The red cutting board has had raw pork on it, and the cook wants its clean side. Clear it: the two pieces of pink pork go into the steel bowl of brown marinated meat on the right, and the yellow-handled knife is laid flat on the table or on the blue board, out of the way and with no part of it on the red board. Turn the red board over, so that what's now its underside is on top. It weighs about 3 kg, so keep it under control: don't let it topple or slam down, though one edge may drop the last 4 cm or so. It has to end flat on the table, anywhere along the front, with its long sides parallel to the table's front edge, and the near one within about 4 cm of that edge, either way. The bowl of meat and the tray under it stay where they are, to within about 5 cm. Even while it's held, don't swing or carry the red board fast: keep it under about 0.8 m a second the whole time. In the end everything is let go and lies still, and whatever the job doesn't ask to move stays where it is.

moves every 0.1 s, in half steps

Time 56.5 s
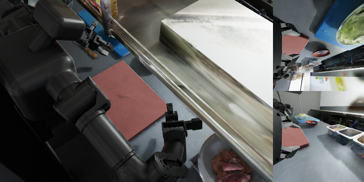C555 R541771409502555583510583445065e510687304 L463771506582555484552417478065e349692502

hold
hold
hold
hold
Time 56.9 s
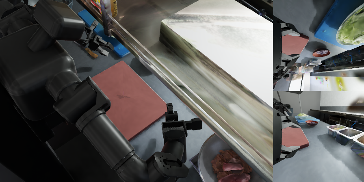C555 R541771409502555583510583445065e510687304 L463771506582555484552417478065e349692502

done
